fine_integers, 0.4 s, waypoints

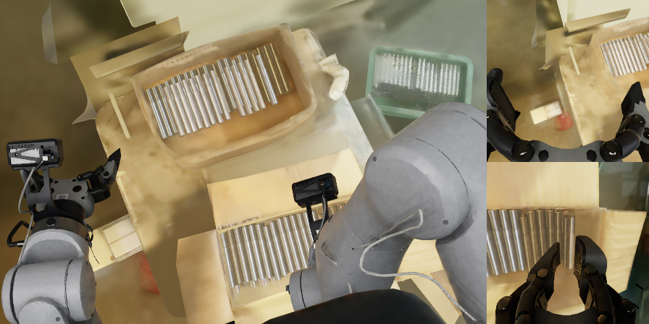R 254 -173 107, 38 -37 -85, -1 -92 40, 16. L 457 233 245, 81 -15 -56, -16 -99 2, 121. Camera 227 28 1170, 16 -4 -99, -26 -97 0
25388,-17278,10743,26814,1019,5299,1619,45714,23347,24454,26866,-1998,14173,12059

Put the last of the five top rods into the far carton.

21946,-20083,5143,26619,1247,5006,1510,45714,23347,24454,26866,-1998,14173,12060
